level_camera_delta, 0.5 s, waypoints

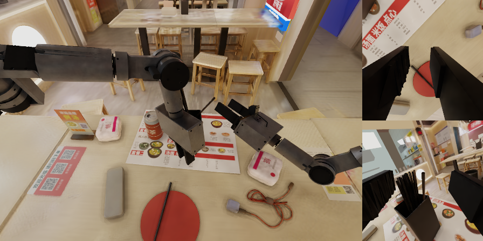R 139 371 418, -65 -10 75, 67 38 64, 71. L 5 458 289, 15 98 -12, 62 -19 -76, 26. Base. Camera 579, -2 72 69, 100 2 0

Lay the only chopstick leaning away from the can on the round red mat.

R500500500500500500501 L519455568525554475500 B500500500
